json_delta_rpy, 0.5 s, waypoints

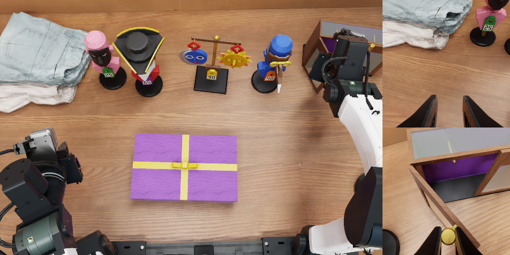R 455 -338 171, 68 -29 -67, -39 -92 0, 12. L 234 321 205, 81 15 -57, 19 -98 1, 22. Camera 34 33 899, 33 -1 -94, -2 -100 0

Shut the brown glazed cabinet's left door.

{"right": {"position": {"x": 24.9, "y": -52.6, "z": -1.7}, "rotation": {"roll": 0.6, "pitch": 0.5, "yaw": 6.4}, "grip": 0.08}, "left": {"position": {"x": 0.0, "y": -0.1, "z": 0.0}, "rotation": {"roll": 0.0, "pitch": 0.0, "yaw": -0.1}}}
